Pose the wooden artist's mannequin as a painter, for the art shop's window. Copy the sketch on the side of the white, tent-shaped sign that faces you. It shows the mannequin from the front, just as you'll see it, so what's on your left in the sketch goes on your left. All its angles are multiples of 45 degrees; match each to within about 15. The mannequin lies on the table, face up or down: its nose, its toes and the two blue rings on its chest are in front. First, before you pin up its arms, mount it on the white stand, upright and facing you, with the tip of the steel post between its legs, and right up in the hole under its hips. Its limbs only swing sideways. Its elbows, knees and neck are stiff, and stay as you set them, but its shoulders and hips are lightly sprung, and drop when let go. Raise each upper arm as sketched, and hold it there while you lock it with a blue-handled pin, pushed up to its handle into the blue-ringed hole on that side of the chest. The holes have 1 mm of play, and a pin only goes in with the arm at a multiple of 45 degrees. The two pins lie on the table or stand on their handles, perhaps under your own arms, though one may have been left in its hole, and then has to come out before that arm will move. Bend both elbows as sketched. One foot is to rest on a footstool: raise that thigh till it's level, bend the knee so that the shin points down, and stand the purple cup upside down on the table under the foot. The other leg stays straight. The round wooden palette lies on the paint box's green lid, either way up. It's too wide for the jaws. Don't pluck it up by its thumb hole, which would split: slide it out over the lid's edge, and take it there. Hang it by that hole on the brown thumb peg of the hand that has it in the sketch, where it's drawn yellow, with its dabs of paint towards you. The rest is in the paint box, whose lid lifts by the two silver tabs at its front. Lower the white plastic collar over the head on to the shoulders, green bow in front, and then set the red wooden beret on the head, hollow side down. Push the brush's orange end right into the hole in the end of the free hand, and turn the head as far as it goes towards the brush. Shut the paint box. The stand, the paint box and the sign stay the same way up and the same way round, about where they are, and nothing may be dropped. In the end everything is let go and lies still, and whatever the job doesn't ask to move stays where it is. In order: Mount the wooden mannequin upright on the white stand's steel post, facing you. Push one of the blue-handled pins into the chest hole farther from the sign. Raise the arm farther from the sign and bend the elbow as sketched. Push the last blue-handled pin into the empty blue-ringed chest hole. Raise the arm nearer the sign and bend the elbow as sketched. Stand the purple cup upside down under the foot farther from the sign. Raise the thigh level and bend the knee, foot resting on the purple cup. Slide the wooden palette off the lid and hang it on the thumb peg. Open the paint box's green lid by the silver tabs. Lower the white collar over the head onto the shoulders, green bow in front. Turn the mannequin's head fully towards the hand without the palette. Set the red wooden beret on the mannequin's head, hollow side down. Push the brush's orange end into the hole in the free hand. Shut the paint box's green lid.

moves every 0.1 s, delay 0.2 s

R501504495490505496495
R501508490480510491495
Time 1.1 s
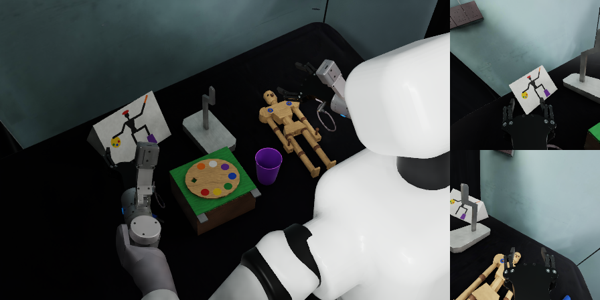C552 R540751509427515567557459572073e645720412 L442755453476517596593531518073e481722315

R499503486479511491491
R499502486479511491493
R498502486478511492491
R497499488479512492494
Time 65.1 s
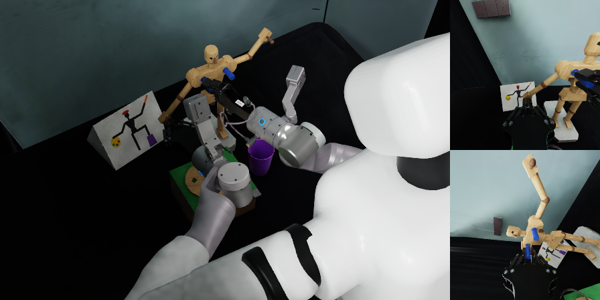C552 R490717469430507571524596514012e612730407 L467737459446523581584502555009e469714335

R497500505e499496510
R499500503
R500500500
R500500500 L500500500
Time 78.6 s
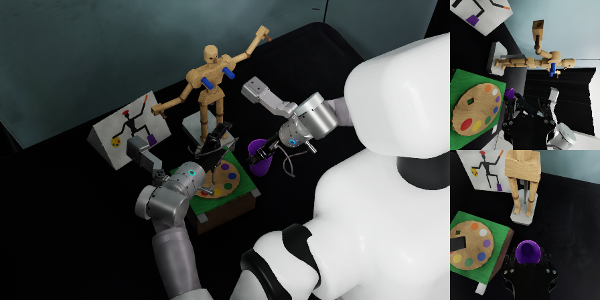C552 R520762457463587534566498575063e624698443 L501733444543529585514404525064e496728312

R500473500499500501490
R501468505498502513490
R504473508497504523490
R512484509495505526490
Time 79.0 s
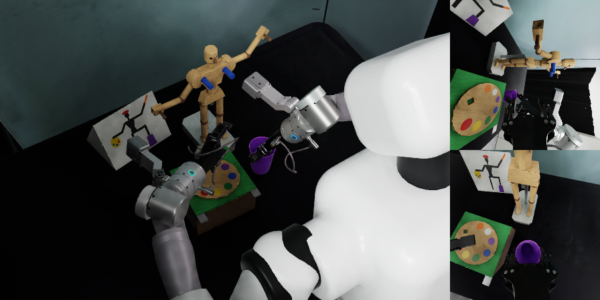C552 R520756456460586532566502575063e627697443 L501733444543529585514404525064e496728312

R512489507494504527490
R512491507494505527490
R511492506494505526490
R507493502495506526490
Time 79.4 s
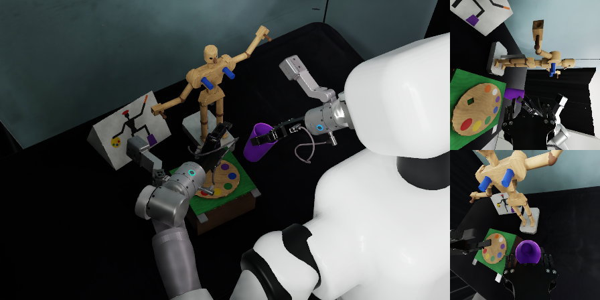C552 R521748458431566530562534570063e646694438 L501733444543529585514404525064e496728312

R504494501495507526490
R499496497495507527490
R496496496496508527490
R491496491497508526490
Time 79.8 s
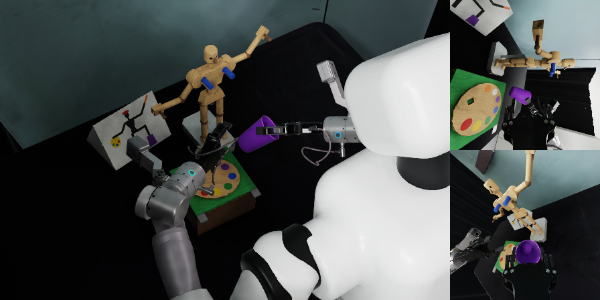C552 R522743459412535532547562562063e656696430 L501733444543529585514404525064e496728312

R488495489497508527490
R485495488497509527490
R483496488496510527490
R481495486496509527490e460548458
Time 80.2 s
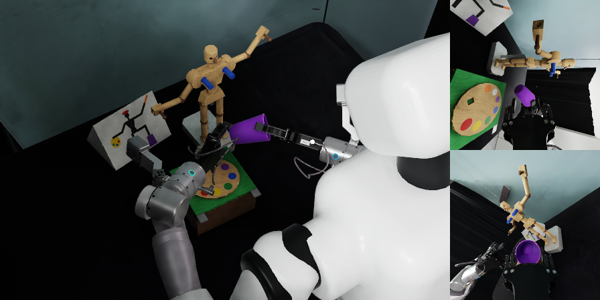C552 R519739456409498542525579556063e651709421 L501733444543529585514404525064e496728312

R480495485497510527490e452546452
R488500492497507516490
R494503498498502504490
R500501503
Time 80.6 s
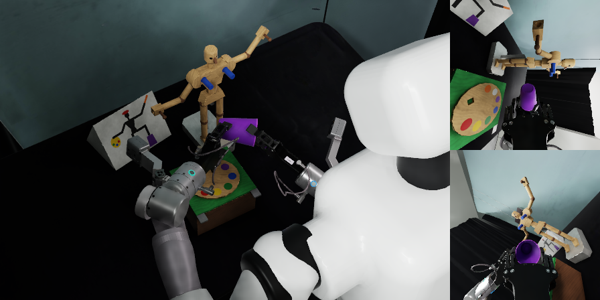C552 R512736451422468553500586552063e637725408 L501733444543529585514404525064e496728312

R500500501
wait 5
L500501505500501502500
L501502510500502503500
L503503513
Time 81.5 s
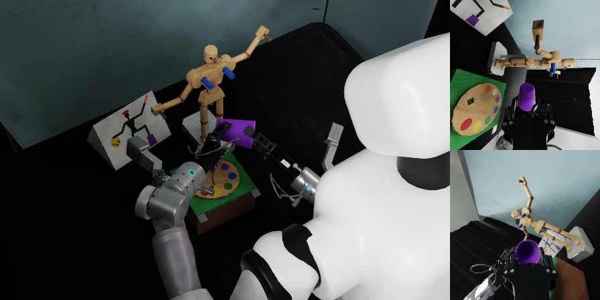C552 R512736451423467554499586551063e634727406 L501733444543529585515404525064e496728313

L505504512
L505503510
L503502509
L502501507
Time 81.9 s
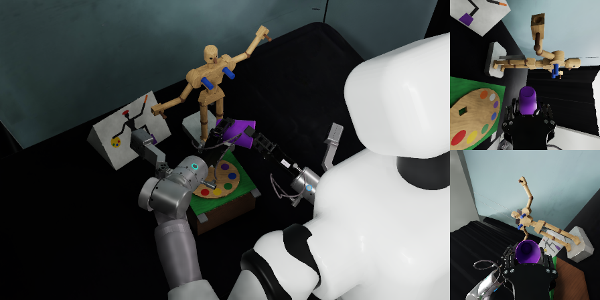C552 R512736451423467555499586551063e634727406 L502735449544530585517405525064e496729317

L503501507
L503501507
L503502507
L501501505
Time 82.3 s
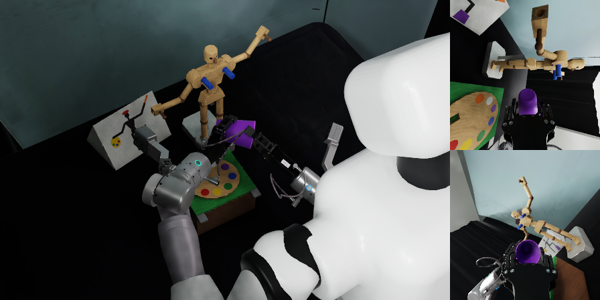C552 R512736451423467554499586551063e634727406 L504736451544530585517405525064e497730319

L500500502
hold
L499500501501500500478
L499500501501500500478
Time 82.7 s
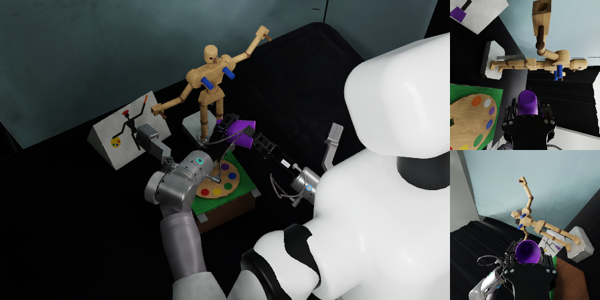C552 R512736451423467554499586551063e634727406 L505736453544530585517405525064e497730321

L500500500500500500486
L500500500500500500490
L500500500500500500490
L500500500500500500490
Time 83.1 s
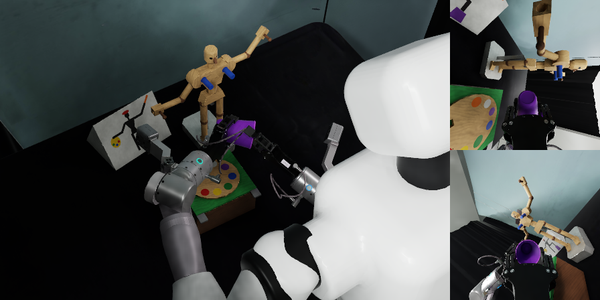C552 R512736451423467554499586551063e634727406 L504736453544529585517404524053e497730321

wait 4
R500499500500500500514
R500499500500500500511
R500500500500500500508
hold
hold
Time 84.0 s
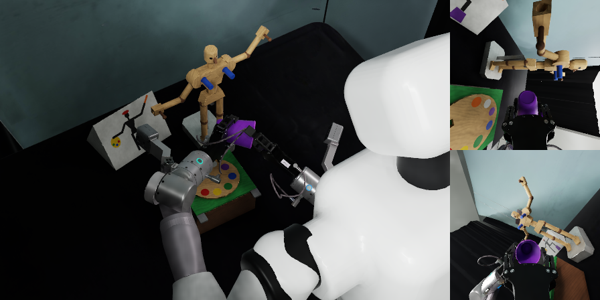C552 R512736451423467554499586551071e634727406 L504736453544529585517404524053e497730321

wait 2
R506503496
R511505493
R513506492
R508504495
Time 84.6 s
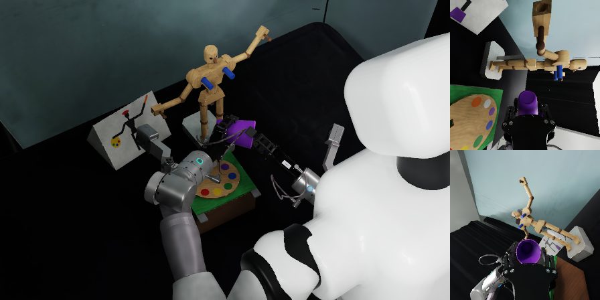C552 R513737450423467554499586551072e635727405 L504736453544529585517404524053e497730321

R506503496
R507502496
R507503496
R507503496
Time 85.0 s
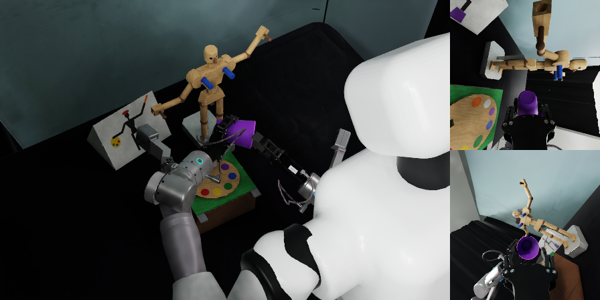C552 R516738447423467554499586551072e638727404 L504736453544529585517404524053e497730321

R507503496
R507503496
R505503497
R502501499
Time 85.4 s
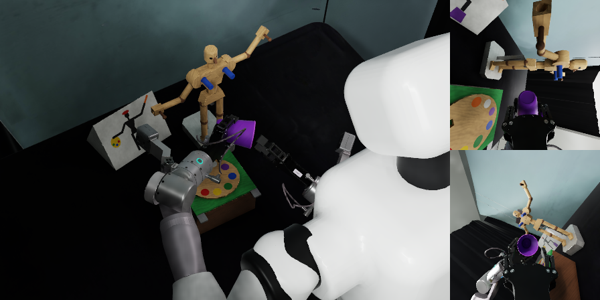C552 R519739446423467554499586551072e640726403 L504736453544529585517404524053e497730321

R501501500
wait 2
L498500502500502512490
L496500504501505524490
L497495505502507528490
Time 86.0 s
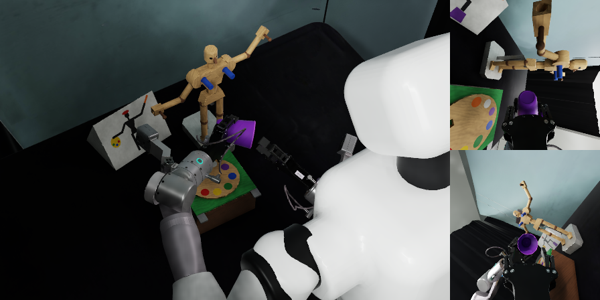C552 R519739445423467554499586551072e640726402 L504737453543531585520405525053e496730321

L498495505502508528490
R500504517508499490500 L498496505501508528490
R499507533516497481500 L498496506501507528490
R498505543519497478490 L498496506501507528490
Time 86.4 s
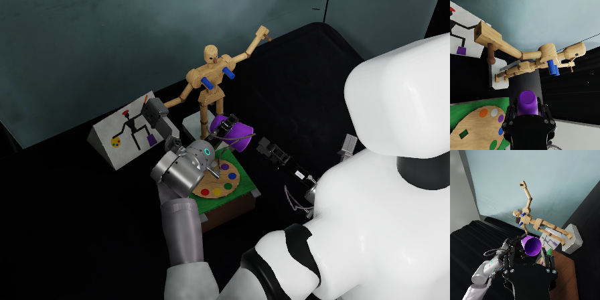C552 R519740446422468554501585552072e641725404 L502737455535546581558421520053e490728324

R496507541519497478490 L498497505501508528490e475487509
R494509537519496478486 L497497505501508528490e474485509
R492511536519497478491 L497497505501507528490
R488512534519498479487e493487521 L498497505501507528490
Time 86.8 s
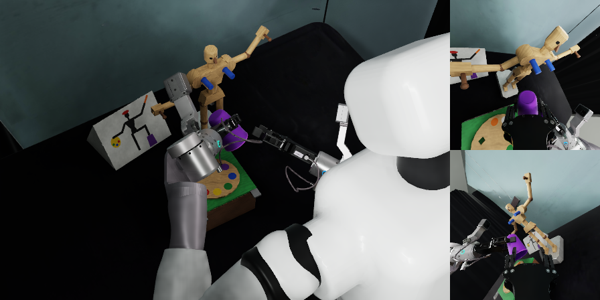C552 R518744461412483543522566572062e643717417 L500736457522557579586451512053e482724329

R485513531519498479491e489490518 L499498505501508528490
R481515527519498478486 L500498503501505516490e484487507
R476516522519498479490 L503499500500502504490e488491502
R470519515518499479482
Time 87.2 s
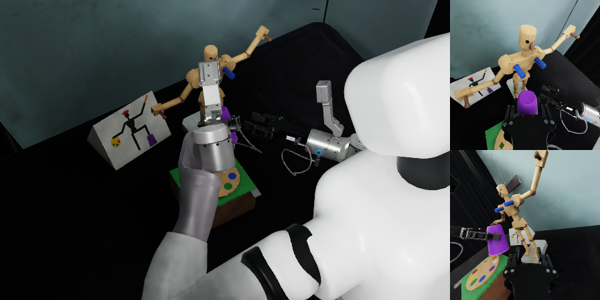C552 R513751473407502538536534587046e640712426 L499736459506562579599487503053e475719333

R465523511518500479487
R475511504511499489492
R489500500503499498500
hold
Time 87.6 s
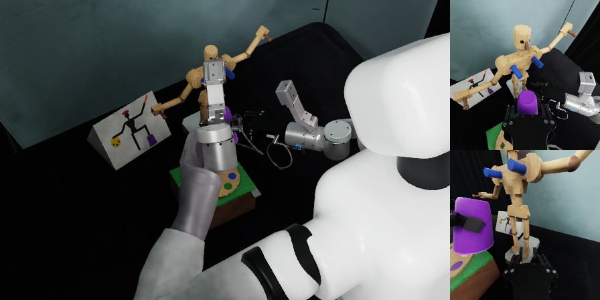C552 R503760479410520539540500592027e631710432 L499736459505562578599489502053e472717333

hold
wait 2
R497498501
R495498502500499498500
R492499503
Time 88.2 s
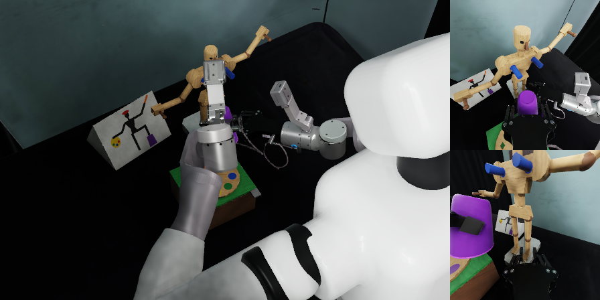C552 R501760479410520539540498592026e628710433 L499736459505562578599489502053e472717333

R490499504
R490501503
R492502503
R494501502
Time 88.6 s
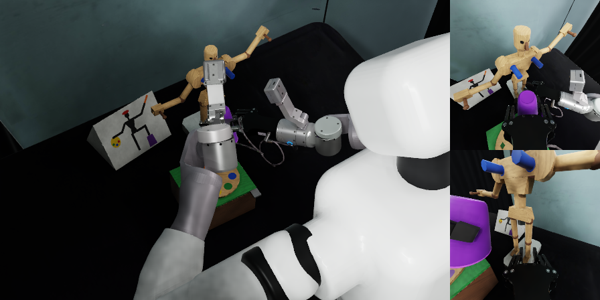C552 R498760480410522539539497592026e626710434 L499736459505562578599489502053e472717333

R495501502
R494501503
R493500503
R495499502
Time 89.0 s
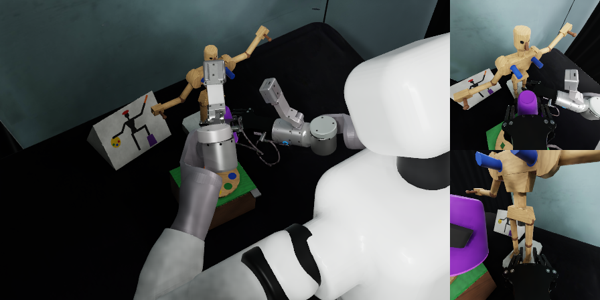C552 R496761481410522539539497592026e623711434 L499736459505562578599489502053e472717333

R498499501
R499499501499500501482
R499499501499500501482
R500499501500501500489
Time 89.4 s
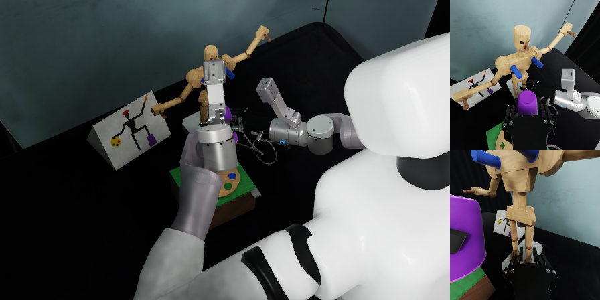C552 R495761482410522538539498592023e622711434 L499736459505562578599489502053e472717333

R499499500500500500493
R499499499500500500493
R500499500500500500493
hold
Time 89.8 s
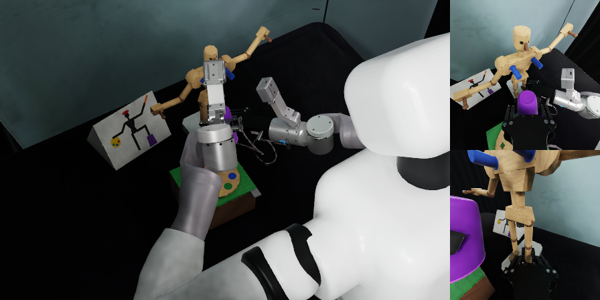C552 R495761482410522539539498592016e622711434 L499736459505562578599489502053e472717333

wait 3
R506498504
R513498509
R517495513501500499490
R518493514502501498490
R516490514
R515487513
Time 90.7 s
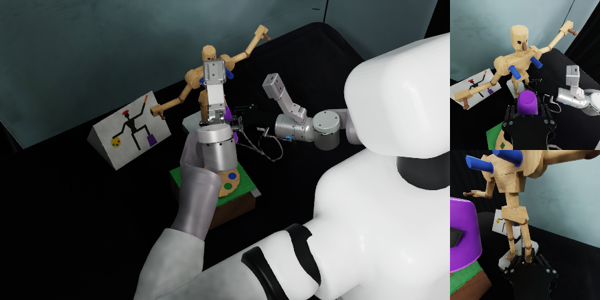C552 R499760484410523538539497592016e625709435 L499736459505562578599489502053e472717333

R514484512501501499490
R512482512502501499490
R509480510
R507479509502500499490
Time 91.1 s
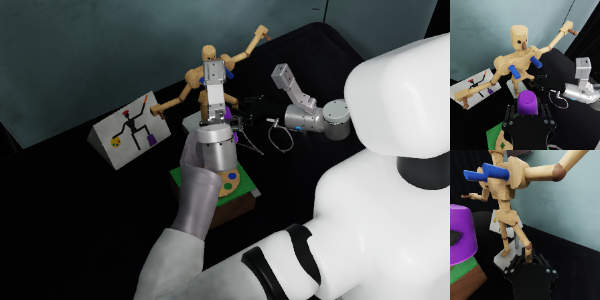C552 R505756488411524539539495592016e631706436 L499736459505562578599489502053e472717333

R505477507
R503475506
R500476503501500500490
R499478502
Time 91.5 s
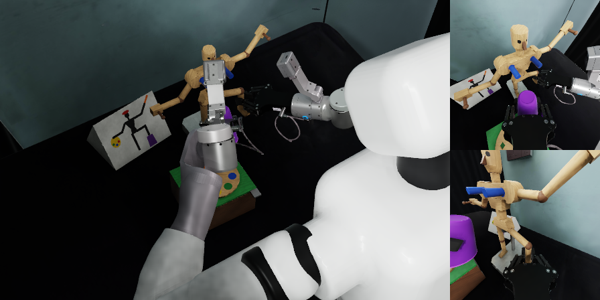C552 R508750491412526539539493592016e635702438 L499736459505562578599489502053e472717333

R498485501
R499493501
R499498501
R499498501
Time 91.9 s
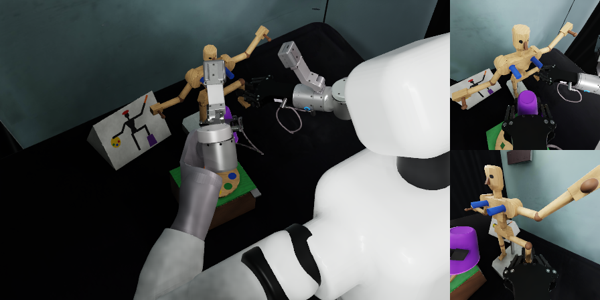C552 R508744491412526539538492592016e637699439 L499736459505562578599489502053e472717333

R499498501
R499498501
R499498501
hold
L516499497507494506490
L532498493513489511490
L552507489513489510490
L549513490512486511490
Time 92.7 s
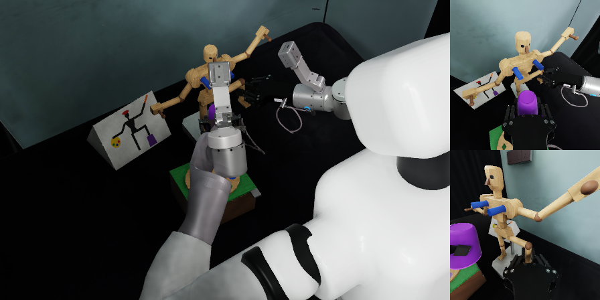C552 R508743491412526539538492592016e637699439 L500734459494555583599497510053e476720333

L537528500506489506490
L524540510502492501490
L508539519501493501490
L507538523500497499490e523506513
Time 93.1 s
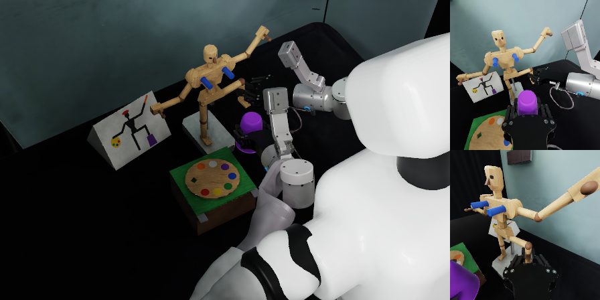C552 R508743491412526539538492592016e637699439 L514739458472540587596506528053e491728334

L503535526501499498490e518504514
L501536525
L500534527501499498490
L501532528502500498490
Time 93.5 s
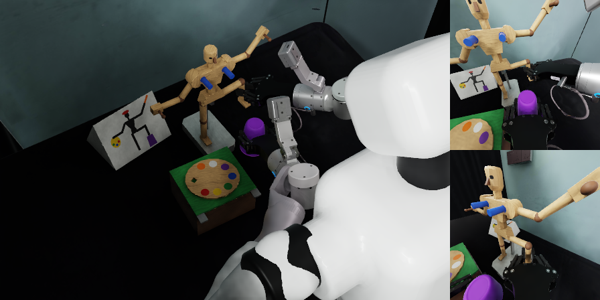C552 R508743491412526539538492592016e637699439 L517754467469539587595504532053e499730340

L500519516
L500506505
L502500501
hold
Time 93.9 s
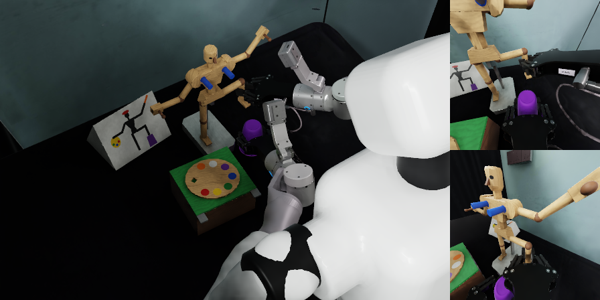C552 R508743491412526539538492592016e637699439 L517764475469538587594502533053e502730346

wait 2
L497500510
L493500520
L488497525
L488497524
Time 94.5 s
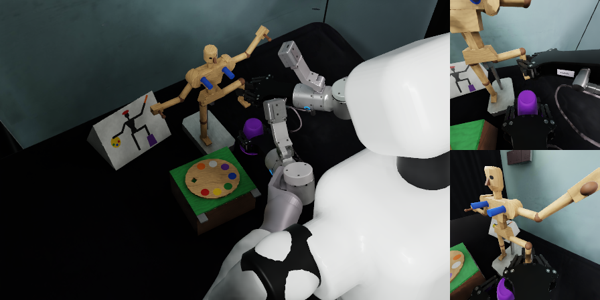C552 R508743491412526539538492592016e637699439 L517765478470538587595502532053e503729348

L492498515
L493499512
L494500513e495493514
L493499513e494492515
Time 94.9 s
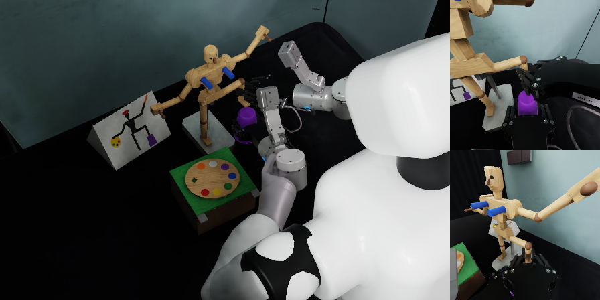C552 R508743491412526539538492592016e637699439 L513764485469538587595502532053e503727355

L495497509
L497500507
L498501507
L497501507
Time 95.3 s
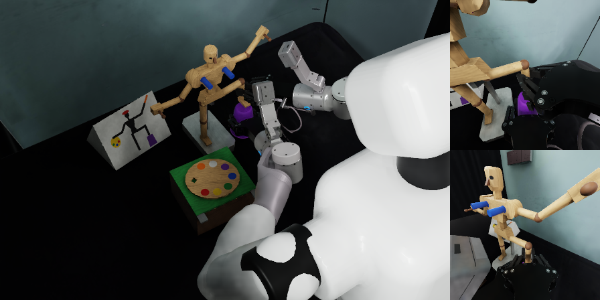C552 R508743491412526539538492592016e637699439 L511764490469538587595502533053e502725359

L497500506
L497503503e495495507
L498505501e494496506
L498503501
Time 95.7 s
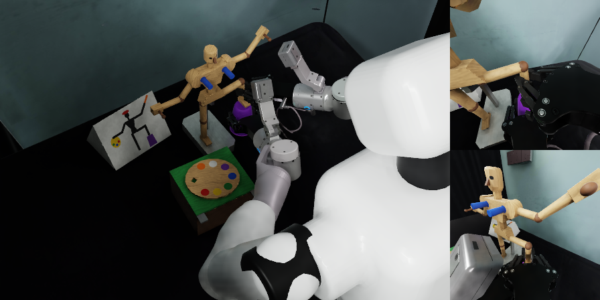C552 R508743491412526539538492592016e637699439 L511765492470538587595501532053e502724361

hold
hold
hold
hold
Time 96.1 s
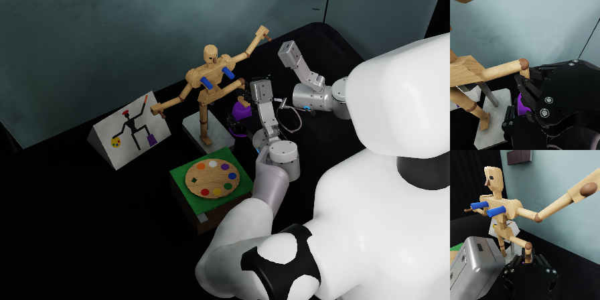C552 R508743491412526539538492592016e637699439 L511766492469538587595502532053e501723362

hold
L500500500500500499514
L500500500500500499513
L500499500500500500510
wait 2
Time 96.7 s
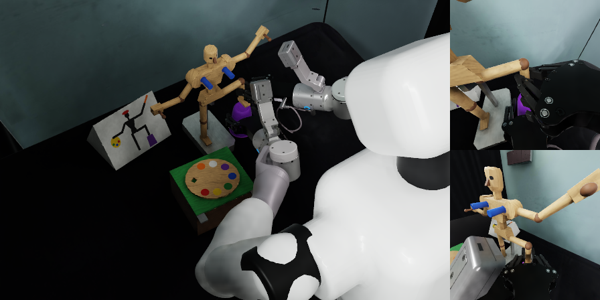C552 R508743491412526539538492592016e637699439 L511766492469538587595501533064e501723362

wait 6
R500505500 L502498494
R500509500 L504496489
R500513499499500501490 L505497488
R501512498 L504499493
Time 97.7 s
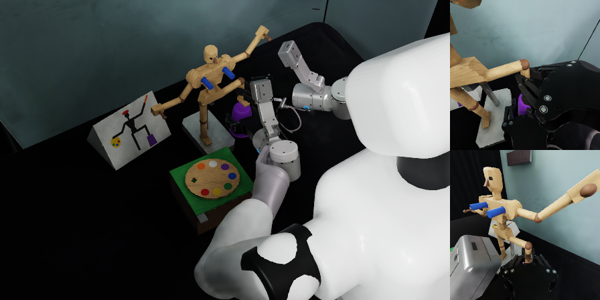C552 R508743492411525539539492592016e637700439 L511765491469538587594501533065e501724361

R502509498 L504499494
R501506498 L504498494
R501506498 L504499493e493499498
R502506498 L504499493e492498499
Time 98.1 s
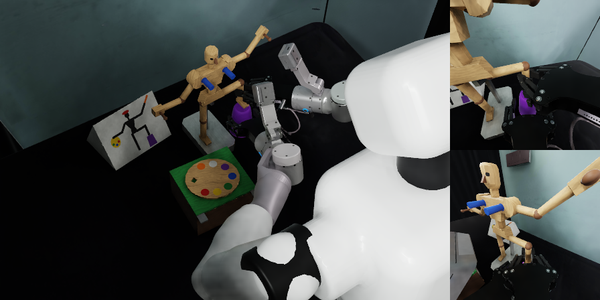C552 R508745492411523540539493592016e636701438 L512763488469538587594501533065e499725359

R502506498 L504497494
R501505498 L504497495
R501505498500500499514 L502499497
R501504498500500499512 L502501499
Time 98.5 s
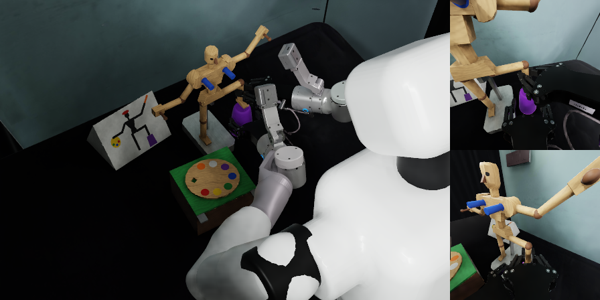C552 R508745492411524540539493592016e636701438 L513762485469538587594501533065e497724358

R501503499500500499508 L502501499
L501502499
L502502500
L502502500
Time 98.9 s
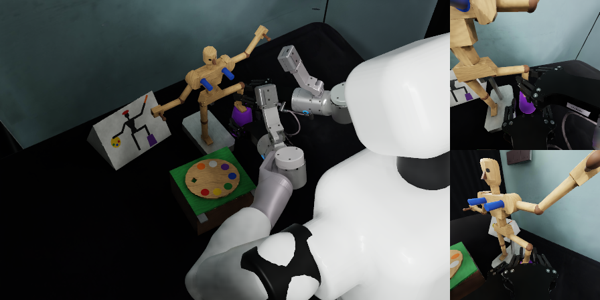C552 R508746491411524539539493592026e636701438 L513762485469538587594501533065e497725357

L502501500
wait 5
R512496495 L498486487496512501500
R525493489 L497472474491525503500
R520497492 L489465468490528505492
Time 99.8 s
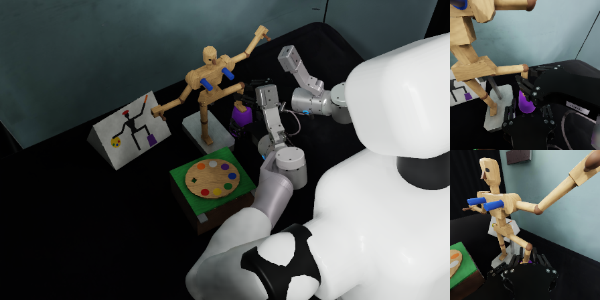C552 R508746491411524539539493592026e637701438 L514762484473540588596502529065e494723356

R507500497 L487467467489527505492
L485472465487526504490
L483476464487525505494
L482481463485524505493
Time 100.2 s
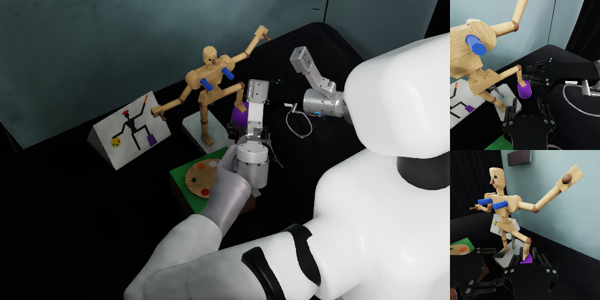C552 R514744489412525539539492592026e642698437 L514753470507555583599506487058e471713345

L483487462483524505495
L481491462483523506492
L479495461482522506494
L484496479490512504500
